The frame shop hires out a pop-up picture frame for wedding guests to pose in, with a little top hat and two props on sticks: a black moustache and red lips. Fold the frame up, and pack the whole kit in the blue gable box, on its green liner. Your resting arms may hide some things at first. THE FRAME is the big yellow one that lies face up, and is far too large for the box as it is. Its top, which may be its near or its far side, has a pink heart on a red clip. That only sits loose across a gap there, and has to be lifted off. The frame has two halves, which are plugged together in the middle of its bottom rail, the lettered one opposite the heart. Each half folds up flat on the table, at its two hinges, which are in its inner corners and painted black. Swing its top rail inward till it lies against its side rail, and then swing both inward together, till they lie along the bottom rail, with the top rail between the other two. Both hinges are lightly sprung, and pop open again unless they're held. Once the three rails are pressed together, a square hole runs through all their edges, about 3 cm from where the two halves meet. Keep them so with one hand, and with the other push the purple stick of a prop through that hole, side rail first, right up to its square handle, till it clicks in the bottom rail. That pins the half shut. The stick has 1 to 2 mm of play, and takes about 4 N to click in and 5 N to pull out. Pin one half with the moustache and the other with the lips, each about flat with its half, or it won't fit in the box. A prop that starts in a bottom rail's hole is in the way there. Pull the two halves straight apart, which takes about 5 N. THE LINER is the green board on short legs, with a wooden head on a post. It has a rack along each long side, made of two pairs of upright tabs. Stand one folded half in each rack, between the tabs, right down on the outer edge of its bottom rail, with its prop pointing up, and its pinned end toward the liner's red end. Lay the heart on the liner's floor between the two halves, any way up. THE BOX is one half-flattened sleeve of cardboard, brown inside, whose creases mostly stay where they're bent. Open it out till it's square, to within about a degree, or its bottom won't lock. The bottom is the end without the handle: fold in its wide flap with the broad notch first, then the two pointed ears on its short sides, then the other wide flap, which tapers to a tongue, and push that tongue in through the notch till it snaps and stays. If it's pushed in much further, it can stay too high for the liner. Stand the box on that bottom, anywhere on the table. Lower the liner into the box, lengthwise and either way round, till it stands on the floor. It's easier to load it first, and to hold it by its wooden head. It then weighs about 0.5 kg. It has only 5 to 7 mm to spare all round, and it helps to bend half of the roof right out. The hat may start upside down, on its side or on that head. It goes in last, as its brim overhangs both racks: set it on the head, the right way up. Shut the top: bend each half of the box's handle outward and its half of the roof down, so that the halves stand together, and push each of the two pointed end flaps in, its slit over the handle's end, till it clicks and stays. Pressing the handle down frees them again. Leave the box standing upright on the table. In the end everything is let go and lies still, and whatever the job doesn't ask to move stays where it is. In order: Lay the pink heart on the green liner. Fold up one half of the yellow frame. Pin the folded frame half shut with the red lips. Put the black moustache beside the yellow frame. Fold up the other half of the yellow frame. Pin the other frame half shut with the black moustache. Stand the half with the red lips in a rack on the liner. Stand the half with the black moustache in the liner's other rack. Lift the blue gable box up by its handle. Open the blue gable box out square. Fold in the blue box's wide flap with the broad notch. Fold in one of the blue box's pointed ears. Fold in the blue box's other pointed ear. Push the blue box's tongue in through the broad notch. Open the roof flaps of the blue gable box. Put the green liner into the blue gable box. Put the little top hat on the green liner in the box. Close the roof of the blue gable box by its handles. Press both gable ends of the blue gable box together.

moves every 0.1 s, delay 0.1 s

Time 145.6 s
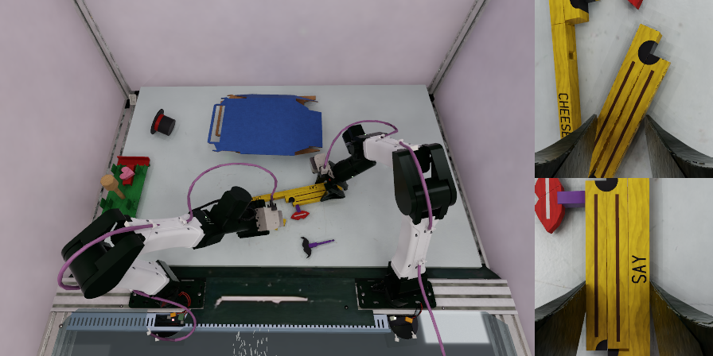C560 R533731368424563482478502598055 L490729347563568538515537408045

L502492508503497497500
L501493506503498497500
L501494505502499497500
L501495504502499498500
L501495504
